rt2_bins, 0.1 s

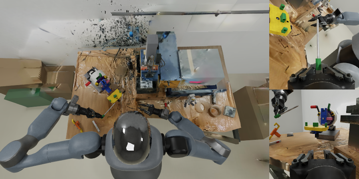R 300 -40 77, 36 92 -16, 93 -37 -1, 27. L 201 238 173, -16 -80 -58, -67 -35 66, 14. Camera -16 -15 1283, 36 1 -93, -1 -100 -1

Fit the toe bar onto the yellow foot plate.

0 128 128 128 128 128 128 189 128 135 126 133 128 133 255
